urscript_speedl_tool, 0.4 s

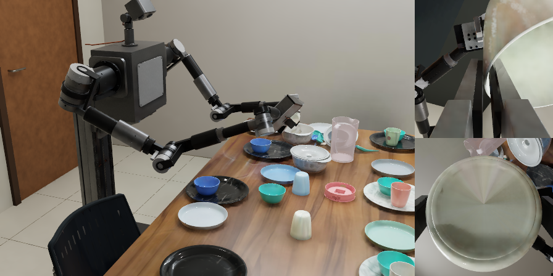R 322 524 1665, 50 33 80, -65 75 10, 64. L 307 550 1739, -31 -19 -93, 53 -85 0, 3. Camera 907, 0 34 94, 100 0 0

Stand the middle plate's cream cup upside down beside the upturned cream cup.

speedl(in_tool([0.000, -0.013, -0.020, 0.00, 0.00, 0.00]), a=5) # right
rq_move(114) # right
speedl(in_tool([-0.018, 0.020, -0.014, 0.00, 0.00, 0.00]), a=5) # left
rq_move(176) # left
